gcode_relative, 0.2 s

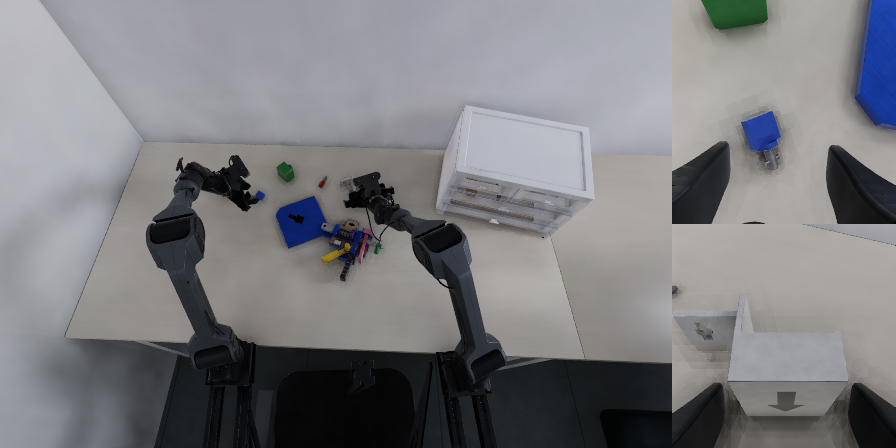R 536 -42 19, 74 28 -61, 35 -94 -1, 69. L 483 312 68, 31 -45 -84, -82 -57 0, 53. Camera -93 13 992, 46 2 -89, 3 -100 -1

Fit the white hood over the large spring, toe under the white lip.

T1 G91 G1 X-0.5 Y-0.2 Z-0.5 A0.0 B0.0 C0.0 S70.4
T2 G91 G1 X0.0 Y0.0 Z0.0 A0.0 B0.0 C0.0 S53.9
